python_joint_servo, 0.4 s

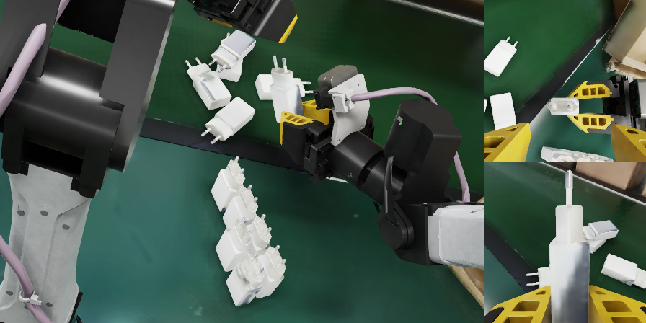R joints 17 82 24 36 -23 -15, 343 -41 124, 71 62 -33, 68 -73 10, 20. L joints -7 104 96 -62 49 23, 377 34 224, 12 -77 -62, -66 -53 53, 55. Camera -173 159 704, 58 -18 -79, 6 -96 27
right.servo_j([0.288, 1.424, 0.425, 0.626, -0.402, -0.269])
right.gripper.move(0.020)
left.servo_j([-0.124, 1.824, 1.669, -1.089, 0.864, 0.398])
left.gripper.move(0.055)

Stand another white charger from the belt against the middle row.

right.servo_j([0.270, 1.411, 0.379, 0.717, -0.412, -0.242])
right.gripper.move(0.000)
left.servo_j([-0.133, 1.836, 1.647, -1.091, 0.879, 0.399])
left.gripper.move(0.056)
